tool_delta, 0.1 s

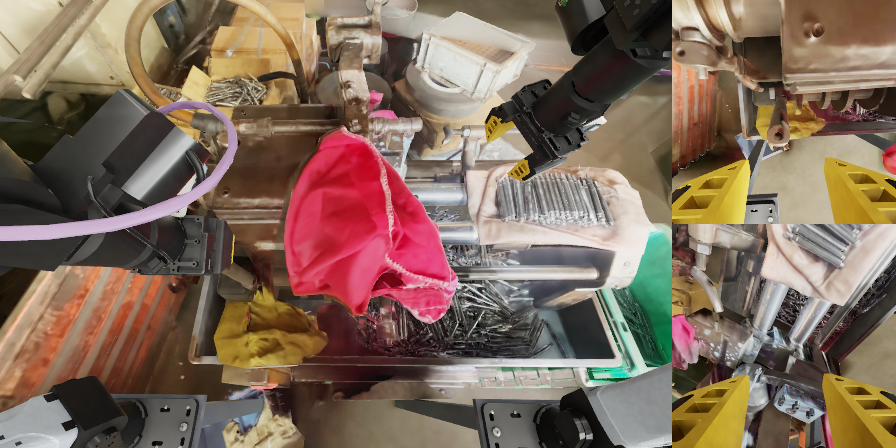R 252 358 314, -17 97 17, 41 22 -89, 52. L -182 362 161, 2 94 33, 100 -1 -3, 51. Camera 539, -1 88 48, 100 1 0

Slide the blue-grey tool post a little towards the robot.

R483480527501488528499 L503496499503502499499
